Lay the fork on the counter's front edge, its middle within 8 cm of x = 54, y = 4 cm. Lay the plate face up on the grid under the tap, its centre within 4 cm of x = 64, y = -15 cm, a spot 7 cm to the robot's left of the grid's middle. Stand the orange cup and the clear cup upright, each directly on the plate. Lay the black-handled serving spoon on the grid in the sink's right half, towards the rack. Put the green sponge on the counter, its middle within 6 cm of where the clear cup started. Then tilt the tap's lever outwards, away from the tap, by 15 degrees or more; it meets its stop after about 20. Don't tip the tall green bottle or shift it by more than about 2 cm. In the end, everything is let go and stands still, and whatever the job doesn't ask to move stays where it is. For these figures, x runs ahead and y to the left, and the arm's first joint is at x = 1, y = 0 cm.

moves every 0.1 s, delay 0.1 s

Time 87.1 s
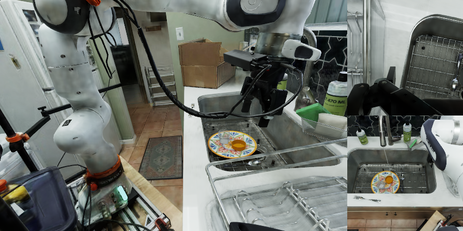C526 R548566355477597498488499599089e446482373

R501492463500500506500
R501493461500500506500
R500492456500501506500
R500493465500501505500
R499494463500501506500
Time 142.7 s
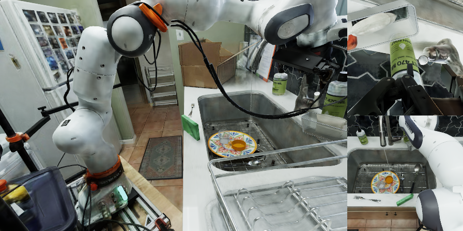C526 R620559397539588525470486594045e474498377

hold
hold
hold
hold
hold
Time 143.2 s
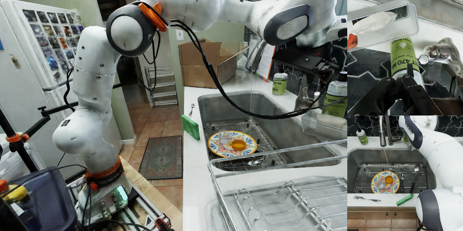C526 R620559397540588525470487595045e474498377

hold
hold
hold
hold
hold
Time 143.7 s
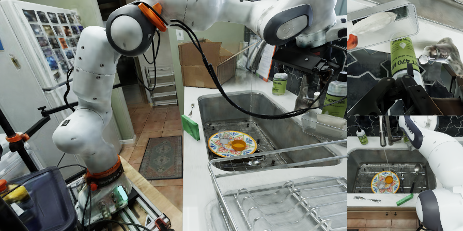C526 R620559397540588525471486595045e474498377

hold
hold
hold
hold
hold
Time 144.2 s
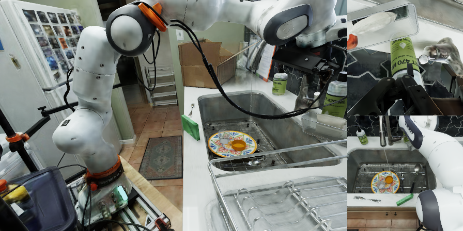C526 R620559397540588525471486595045e474498377

hold
hold
hold
hold
hold
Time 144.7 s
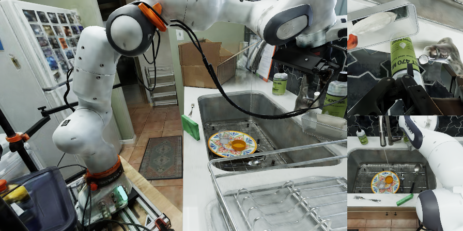C526 R620559397540588525471486595045e474498377

done
